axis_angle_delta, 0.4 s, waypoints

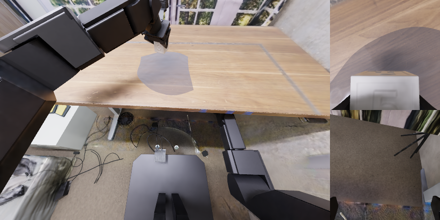R 607 -275 -200, 84 -9 -53, 1 -98 19, 99. L 703 52 79, 43 -24 -87, -45 -89 2, 50. Base. Camera 217 25 315, 50 1 -87, 2 -100 0

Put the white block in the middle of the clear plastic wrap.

left position: -4.6 -1.3 -1.1; rotation: 0.13 0.21 -0.97 4.0; gripper: 1.0
base: 0.0 0.0 0.0
